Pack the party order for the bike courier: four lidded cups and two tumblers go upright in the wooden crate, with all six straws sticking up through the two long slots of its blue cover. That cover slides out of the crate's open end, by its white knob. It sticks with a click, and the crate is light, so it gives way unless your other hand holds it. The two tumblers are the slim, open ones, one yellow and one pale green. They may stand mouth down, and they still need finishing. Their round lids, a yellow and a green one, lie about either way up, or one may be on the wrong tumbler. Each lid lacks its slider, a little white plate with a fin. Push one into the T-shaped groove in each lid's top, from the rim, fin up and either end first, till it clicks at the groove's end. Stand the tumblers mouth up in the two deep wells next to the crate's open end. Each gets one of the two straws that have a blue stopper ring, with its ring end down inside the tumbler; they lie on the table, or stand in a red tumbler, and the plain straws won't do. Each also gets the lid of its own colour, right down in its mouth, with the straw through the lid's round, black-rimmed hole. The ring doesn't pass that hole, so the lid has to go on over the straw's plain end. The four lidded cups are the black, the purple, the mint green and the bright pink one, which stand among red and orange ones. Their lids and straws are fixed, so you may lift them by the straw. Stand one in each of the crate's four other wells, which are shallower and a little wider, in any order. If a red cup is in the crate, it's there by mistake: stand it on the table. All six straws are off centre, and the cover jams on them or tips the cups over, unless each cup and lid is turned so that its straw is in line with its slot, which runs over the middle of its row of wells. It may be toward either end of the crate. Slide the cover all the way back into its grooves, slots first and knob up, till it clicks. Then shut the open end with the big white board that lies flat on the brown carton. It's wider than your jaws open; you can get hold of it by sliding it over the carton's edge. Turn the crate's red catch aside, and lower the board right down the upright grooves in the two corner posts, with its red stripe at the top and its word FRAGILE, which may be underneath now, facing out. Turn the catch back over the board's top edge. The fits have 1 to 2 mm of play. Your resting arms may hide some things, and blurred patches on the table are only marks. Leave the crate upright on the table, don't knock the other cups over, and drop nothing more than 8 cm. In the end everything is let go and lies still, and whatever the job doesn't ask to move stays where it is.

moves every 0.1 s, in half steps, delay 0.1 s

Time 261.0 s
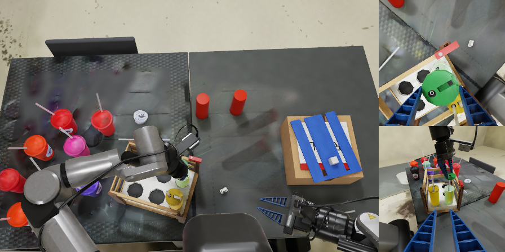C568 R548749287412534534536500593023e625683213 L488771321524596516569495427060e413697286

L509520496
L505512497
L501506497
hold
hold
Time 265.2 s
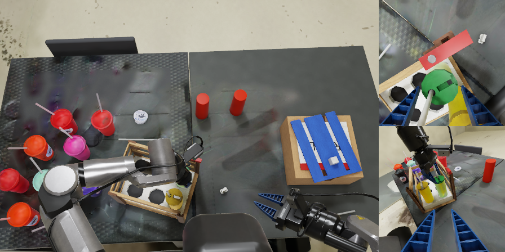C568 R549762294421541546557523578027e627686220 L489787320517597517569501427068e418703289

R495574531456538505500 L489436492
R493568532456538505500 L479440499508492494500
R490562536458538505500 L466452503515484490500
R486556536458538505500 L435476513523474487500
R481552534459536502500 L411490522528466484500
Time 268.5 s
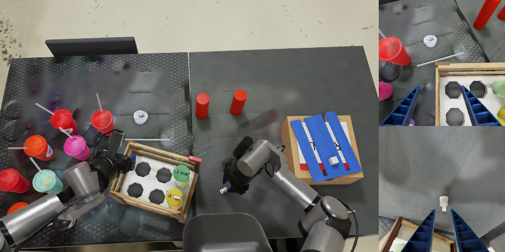C568 R531819314476597489545501411027e591742275 L439777336518576562596500471068e386696250

R495530494
R498516496
R500506496
hold
hold
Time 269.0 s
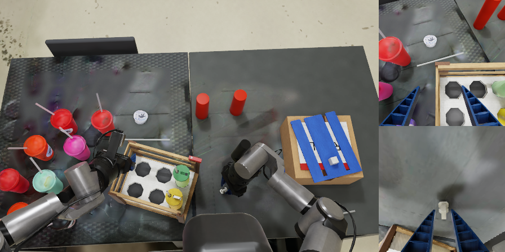C568 R530823313476596488545500411027e589744274 L439777336518576562596500471068e386696250

hold
R502502499502500499473 L497506499500500500468
R502502499502500499473 L496514500498502501468
R502502499499500498486 L497528499500502500480
R502502499499502498493 L500536500
R502502499500500500493 L504536494
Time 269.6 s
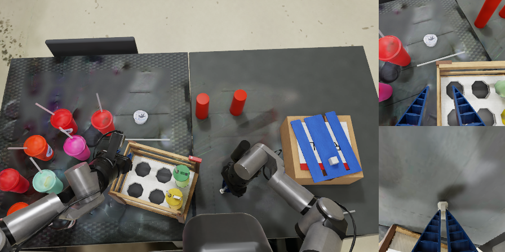C568 R530823313477597489545500411007e589744274 L439780337519576562596500471037e386698250

R502502499500500500493 L506530495e500544496
R502490499 L511518495e499542494
R502478499 L512506497
R497452504500504500493 L510498498
R494432505500510500493 L506498499
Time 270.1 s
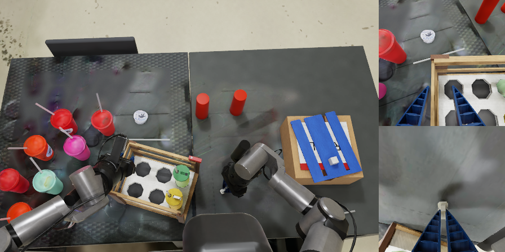C568 R530820312477597488544499410007e590743274 L441785336519577561596500471037e386705250

R472412511503524501493
R454404515503536501493 Le501518493
R435396518503540501493 Le500522491
R424394516503540501493
R417398515504540503493
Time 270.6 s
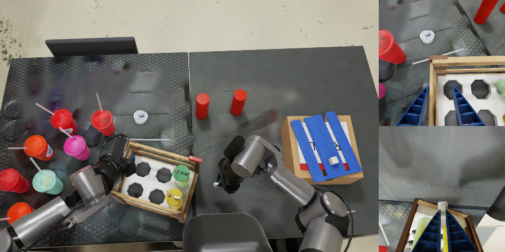C568 R520798314476597494515498401007e588740279 L441785336519577562596500471037e386708249

R417402517504542503493e456460552
R429426514504540503493e462456547
R443448511504534500493
R462488505502526499493 Le501516493
R477514502502518499493 Le501518493
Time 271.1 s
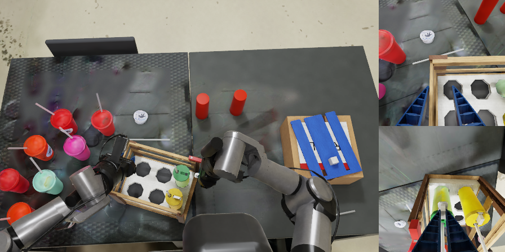C568 R503780317475597506477500403007e579733288 L441785336519577562596500471037e386708248

R492528497500510500493e510486506
R496530497e517480507
R507516506
R503504501
hold
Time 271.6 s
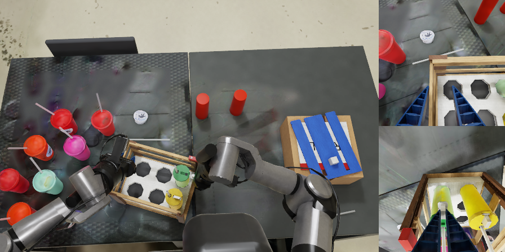C568 R501785317475596507471500404007e579732289 L441785336519577562596500471037e386710248

hold
R495502504500498500493
R489504505501496502493
R487504504
R488506503499498503493
R492504502e501488506
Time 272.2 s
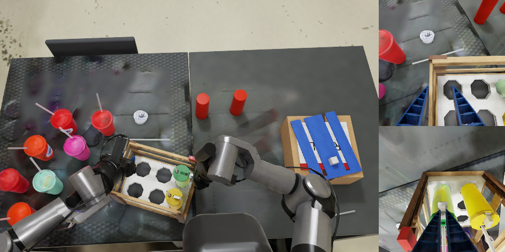C568 R499786318474596507473500404007e578732289 L441785336519577562596500471037e386710248

Re503486507
hold
hold
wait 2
R497500504
R493500503
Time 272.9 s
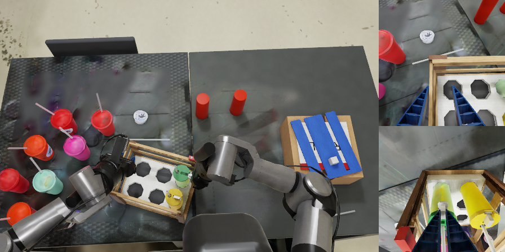C568 R498786318473596507473499404007e578731290 L441785336519577562596500471037e386710248

R488500503
R486500502
R482500504
R479500503
R479500503
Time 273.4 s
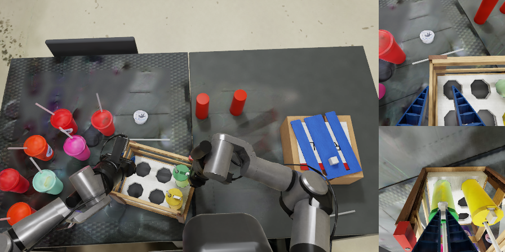C568 R496786319473596507473499404007e575730291 L441785336519577562596500471037e386710248

R479500503e485488510
R480500505e485488510
R482502504
R487502502
R493502499
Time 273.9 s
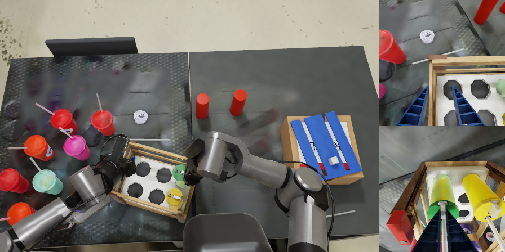C568 R492786320473596507473499404007e572728293 L441785336519577562596500471037e386710248

hold
hold
hold
R497500499500498500517 L492494502
R499500498500498500517 L484486503
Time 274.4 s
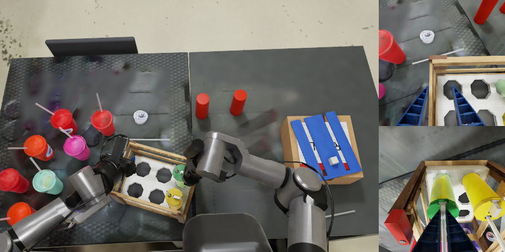C568 R491786320473596507473499404009e571729293 L441785336519577561596500471037e386709247

R500500500500500500513 L485452505
L494424505
R502486499 L499390507
R504474498 L498372505e498432490
R509452500503498501500 L497376508e501442488
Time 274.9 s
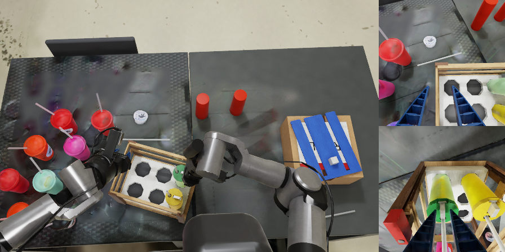C568 R491785320473596506474499404023e572728293 L439768335519577560596499471037e384698246

R513436500505498502500 L500394504
R517442503520484504500 L499426503
R521456501534468506500e556474496 L498450505
R531472501540462505500e574482483 L497478504
R543482502544460504500 L497492504
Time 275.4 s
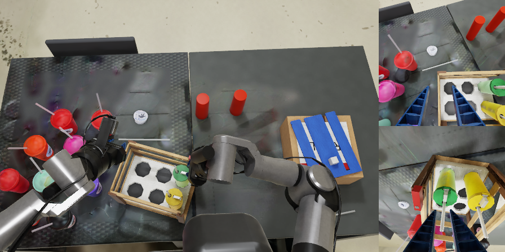C568 R495772320468593518489516402023e581723293 L439748336519577561596500470037e385687244

R549490501542460504500
R555496503541462503500
R558502506543464502500
R558506506543462502500
R561510502542462500500
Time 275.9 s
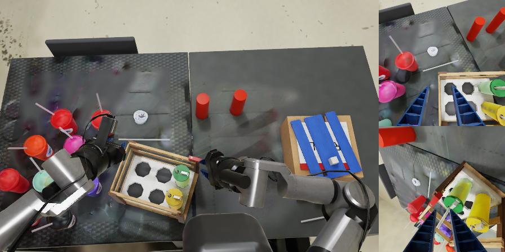C568 R506769322454579540523555419023e603720280 L439748336519577561596500471037e385687244

R563512501542464500500
R560512496543466497500
R562514490541466494500
R557510480543466493500
R557506480545468492500e537464425
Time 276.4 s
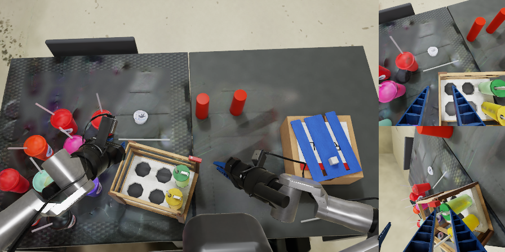C568 R520770322438559551546580462023e621712260 L439748336519577562596500471037e385687244

R552500469543468488500
R550494470545470487500
R544490461544470486500
R543490460543470484500
R539484457542470482500
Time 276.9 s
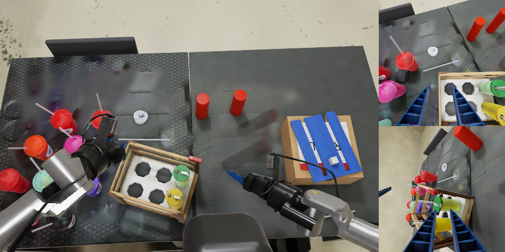C568 R529767316427544553557581511023e628705244 L439748336519577562596500471037e385687244

R539482457544470481500
R536478454544470481500
R537476456542472482500
R536472454544472481500
R537470452544472481500
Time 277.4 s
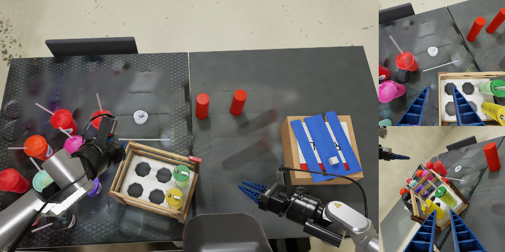C568 R538759303418535545557552564023e629700225 L439748336519577562596500471037e385687244

R537468452544472481500
R537466452545472479500
R533468458542474480500
R528470462536476483500e478512440
R521478474525486488500e483514455
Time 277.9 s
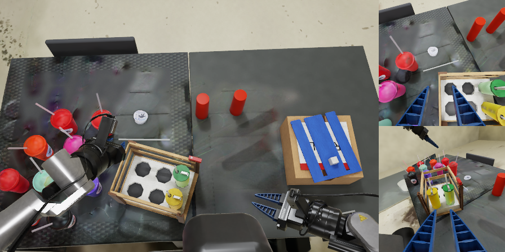C568 R546751290413534535541511591023e625698209 L439748336519577562596500471037e385687244

R515484489517494494500
R506492493507496497500
hold
hold
hold
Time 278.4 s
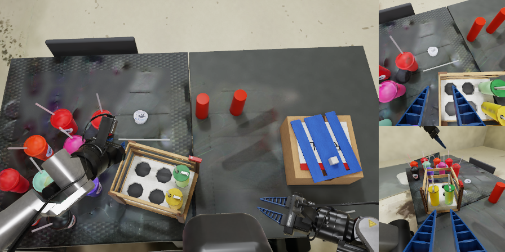C568 R548749287412534534536500593023e623699203 L439748336519577562596500471037e385687244

hold
L502502499e499504503
L506510495496502497500e500512504
L514522487491506495500e498520505
L520532482488510494500e498528505
L526538476489514492500e497538504
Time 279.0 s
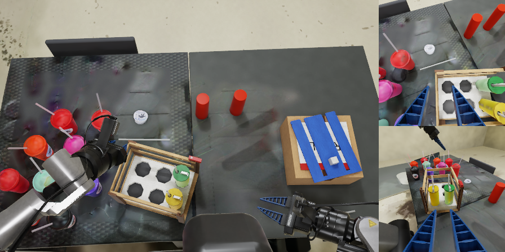C568 R549748287412534534536500593023e623699203 L441751334522578558594497467037e385690244

L532544469488516488500e495546498
L533548462486516485500e496554495
L534548459485516483500e497562488
L534548455486516480500e499568480
L532544451488516475500e501570469
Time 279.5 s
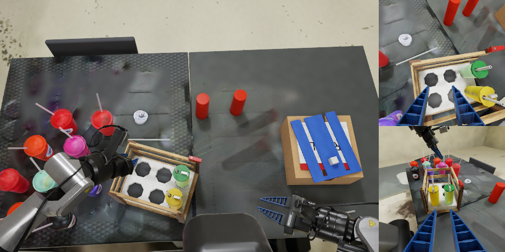C568 R549748287412534534536500593023e623699203 L450762325540580544587482454037e384703242

L525538450491514471500e504572456
L517532452493510470500e508574447
L509526454496506469500e514572436
L498520454500500467500e518566423
L484516457504496467500e524560411
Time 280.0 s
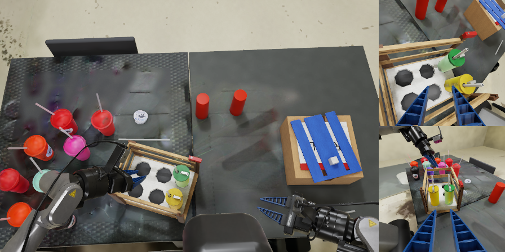C568 R549748287412534534536500593023e623699203 L456769314563570535574461445037e385720232

L469512457508490470500e532552405
L453510458509484473500e538540398
L439508456514480478500e543528395
L425506454516476483500e549518394
L413504448515472489500e557506396
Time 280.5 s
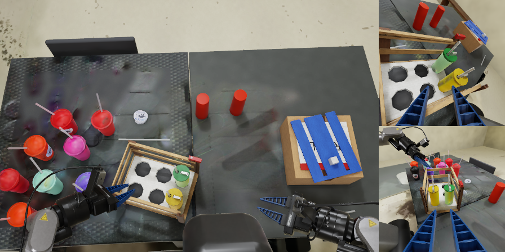C568 R549748287412534534536500593023e623699203 L446771302574546548567449446037e395732205

L406502443515468495500e558496399
L401502436516466501500e563486404
L400500430516466506500e565478414
L401494427513468509500e563472423
L407490425510470513500e559468434
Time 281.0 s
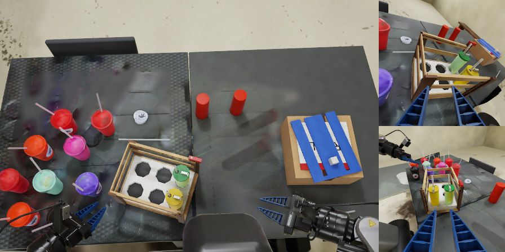C568 R549748287412534534536500593023e623699203 L425771289560536571578456456037e409731183

L413488424510472515500e557466444
L424488428508474516500e555468452
L436486435505478515500e546470462
L450486446502484514500e537474471
L465488459501488511500e528482480
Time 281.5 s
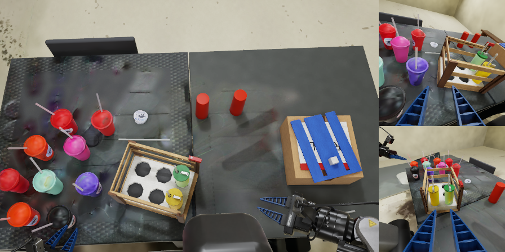C568 R549748287412534534536500593023e623699203 L403767270536535586592472474037e423723169

L480492476501492506500e519488489
L490496489e508494494
L496498497
hold
hold
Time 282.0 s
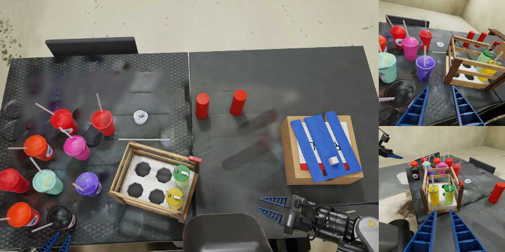C568 R549748287412534534536500593023e623699203 L400766266530537588594476478037e427720167

hold
L490504498500494500495
L481508498499490498495
L461518497497480493500
L445528495496472491500
L426538493495462489500
L412544493493456486500
